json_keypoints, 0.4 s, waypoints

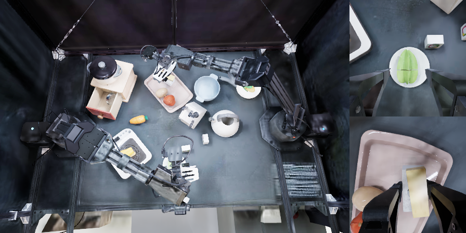R 264 55 41, 12 15 -98, 82 -57 1, 33. L -163 20 94, 50 8 -86, 12 -99 -2, 53. Camera -275 18 974, 34 -1 -94, -3 -100 0
{"right": {"points": [250.0, 36.8, 159.3, 242.2, 69.7, 41.2, 285.6, 39.6, 41.7]}, "left": {"points": [-223.6, 10.3, 196.8, -158.8, -16.6, 92.8, -167.4, 56.1, 94.4]}}

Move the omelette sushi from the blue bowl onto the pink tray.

{"right": {"points": [247.7, 34.9, 139.4, 251.6, 56.9, 21.1, 268.1, 45.6, 21.2]}, "left": {"points": [-223.8, 10.0, 196.8, -158.9, -17.6, 92.8, -167.6, 56.5, 94.5]}}
